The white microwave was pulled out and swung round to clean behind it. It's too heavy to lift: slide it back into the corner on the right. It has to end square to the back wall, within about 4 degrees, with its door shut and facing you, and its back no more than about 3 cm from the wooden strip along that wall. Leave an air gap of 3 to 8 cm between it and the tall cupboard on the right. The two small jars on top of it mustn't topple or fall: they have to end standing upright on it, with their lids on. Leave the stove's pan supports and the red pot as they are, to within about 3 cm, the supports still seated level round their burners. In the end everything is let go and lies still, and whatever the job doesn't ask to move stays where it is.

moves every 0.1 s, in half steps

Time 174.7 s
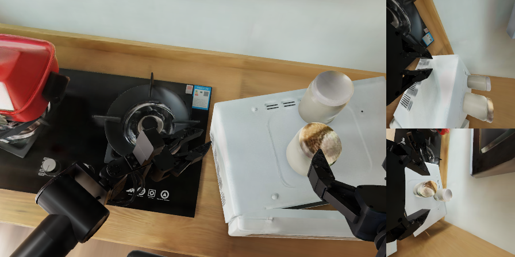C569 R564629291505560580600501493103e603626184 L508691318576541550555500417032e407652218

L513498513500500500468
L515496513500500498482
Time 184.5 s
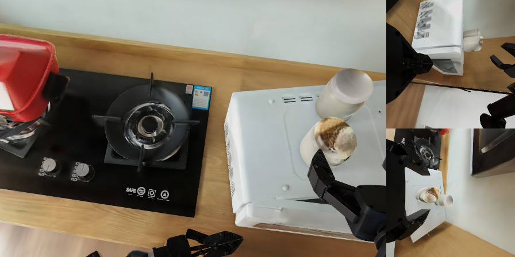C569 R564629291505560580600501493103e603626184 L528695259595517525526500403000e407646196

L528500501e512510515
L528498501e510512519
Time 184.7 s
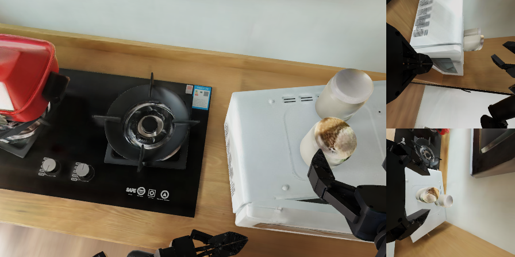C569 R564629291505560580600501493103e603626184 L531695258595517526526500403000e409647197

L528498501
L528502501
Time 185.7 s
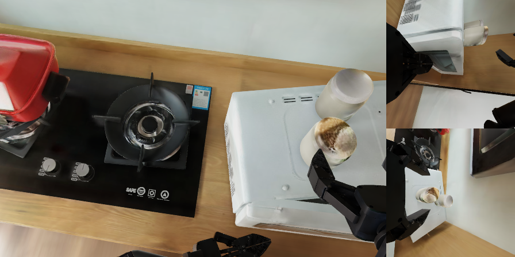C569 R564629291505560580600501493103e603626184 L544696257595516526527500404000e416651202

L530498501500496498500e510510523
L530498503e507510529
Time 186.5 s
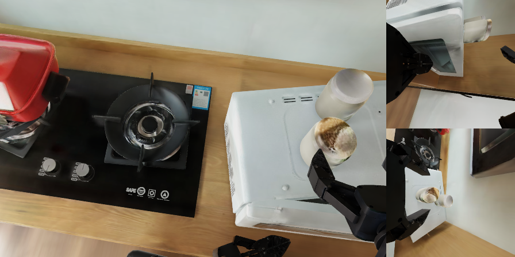C569 R564629291505560580600501493103e603626184 L555697257593515532532501405000e422654207

L528500501500496500500
L531496505500492500500
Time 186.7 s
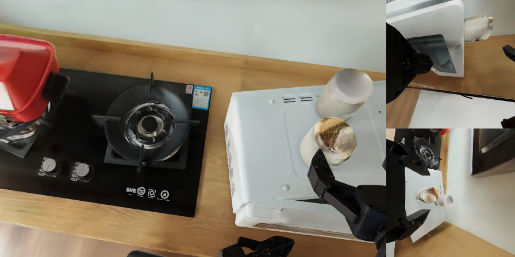C569 R564629291505560580600501493103e603626184 L558697257593516534535501406000e425654207

L531496505500490498500e522506520
L532496503500490498500e521508526
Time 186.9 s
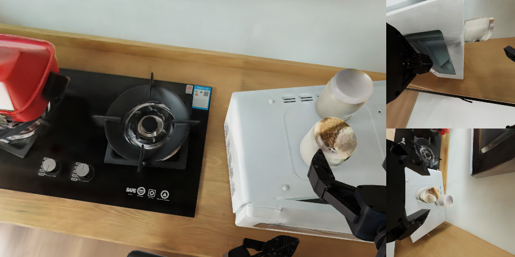C569 R564629291505560580600501493103e603626184 L560697258591516538538500408000e427655208

L530498503502494500500
L531496505500492500500
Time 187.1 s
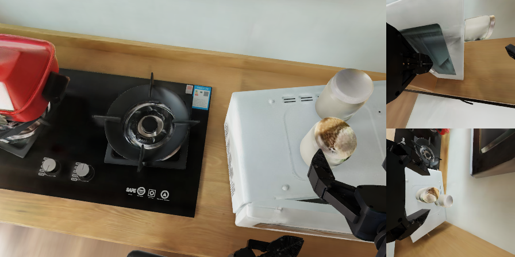C569 R564629291505560580600501493103e603626184 L563697258590516541541501409000e430655210

L531496507500490500500
L531496505500490500500e528504519
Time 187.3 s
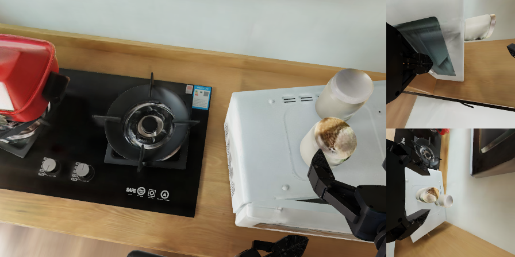C569 R564629291505560580600501493103e603626184 L565697259589516543544501410000e432655209

L521498512500490500500e519506528
L514494521502490500500
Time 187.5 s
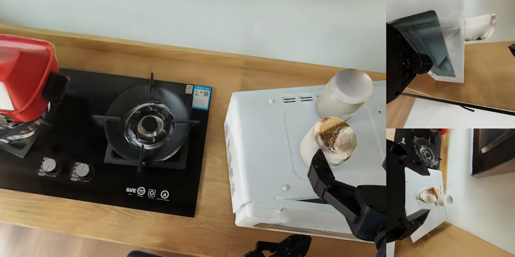C569 R564629291505560580600501493103e603626184 L567697259587516547547500412000e434656212

L507496527500488498500
L508496523500488498500
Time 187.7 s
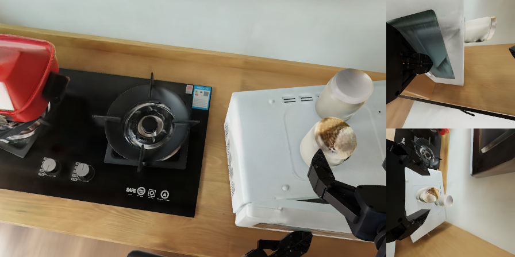C569 R564629291505560580600501493103e603626184 L568697262585516551552500414000e436656212

L505498530500482500500e520502520
L503496532500476500500e526502521
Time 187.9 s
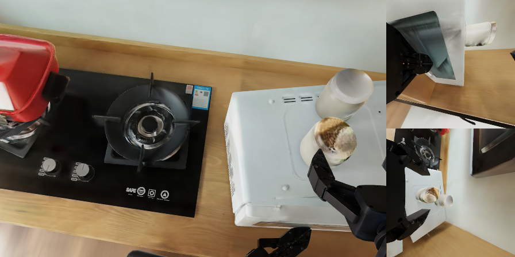C569 R564629291505560580600501493103e603626184 L568698264581516556557500418000e438656213

L507494527502478500500
L510494523500478498500
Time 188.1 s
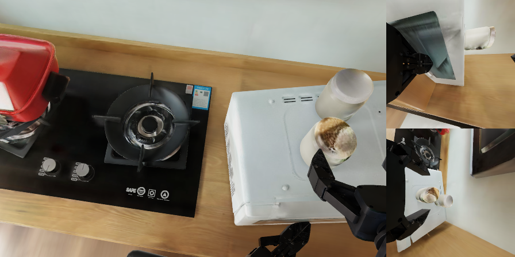C569 R564629291505560580600501493103e603626184 L568698267575516564565500424000e441656215

L508494519500486498500
L508490517504496498500
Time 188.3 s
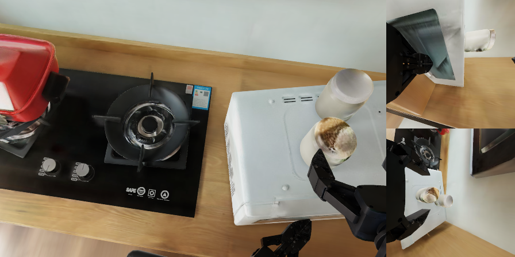C569 R564629291505560580600501493103e603626184 L568697269572516567568500427000e444656217

L502490520
L500490520502496500500
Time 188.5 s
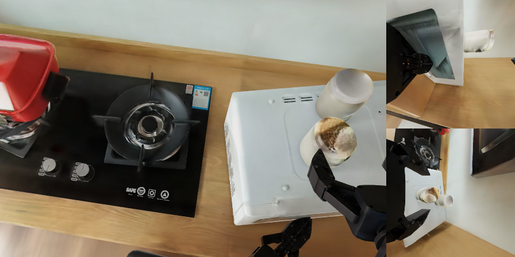C569 R564629291505560580600501493103e603626184 L568697270572515567568501427000e444656218

L498490524e503502530
L499488532502494498500e504502538
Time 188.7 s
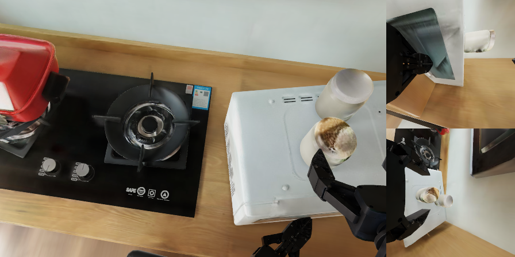C569 R564629291505560580600501493103e603626184 L569697270572516568569500427000e444656220

L496484537506494497500
L488482541506492497500
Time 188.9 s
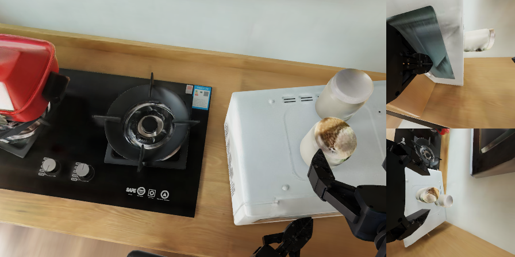C569 R564629291505560580600501493103e603626184 L569697270572515567568501427000e444656221

L484482546504492498500
L483480552504492498500
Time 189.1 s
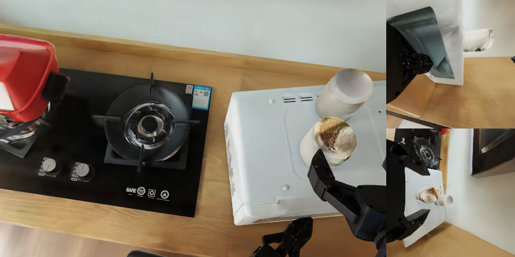C569 R564629291505560580600501493103e603626184 L569697270573515567568501426000e443656222

L484482558504492498500e494500539
L484482562502490496500e494500545
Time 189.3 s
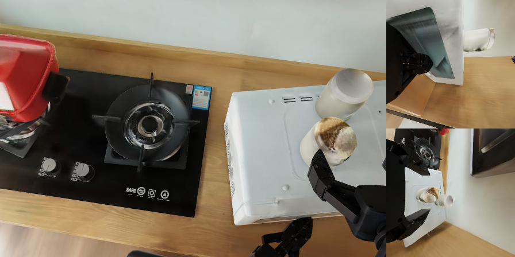C569 R564629291505560580600501493103e603626184 L569697270573516566567501426000e443656223

L485482570504490498500
L483482574504490498500
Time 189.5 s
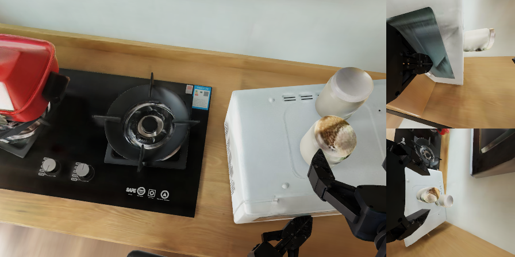C569 R564629291505560580600501493103e603626184 L569697271574516566566501425000e442656226

L481482576504492498500
L481482576504492498500
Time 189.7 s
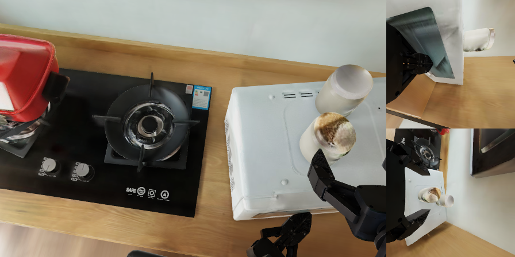C569 R564629291505560580600501493103e603626184 L569697273575516565565501424000e441656227

L482482578504490498500
L482482582504490498500e496496543
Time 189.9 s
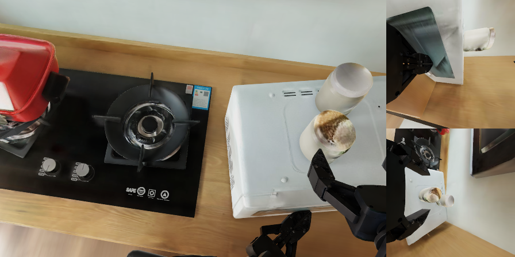C569 R564629291505560580600501493103e603626184 L569697274575516564565500424000e441656229

L482482584504490498500e497496547
L482480584506490499500
